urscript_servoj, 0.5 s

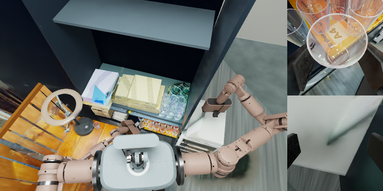R joints -14 25 32 -105 90 110 -138, 346 -493 393, -1 2 -100, 6 100 2, 82. L joints -90 -97 145 -86 1 46 4, 413 -23 82, 38 -60 -71, -85 -53 -1, 48. Camera -127 -18 1483, 51 -3 -86, -6 -100 0
servoj([-0.2456, 0.4305, 0.5658, -1.8396, 1.5779, 1.9214, -2.4069]) # right
rq_move(1) # right
servoj([-1.5768, -1.6893, 2.5371, -1.4923, 0.0223, 0.8083, 0.0645]) # left
rq_move(106) # left

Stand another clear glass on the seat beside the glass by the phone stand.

servoj([-1.3753, -1.7937, 2.5273, -1.6045, 0.4481, 0.8965, -0.2214]) # left
rq_move(124) # left
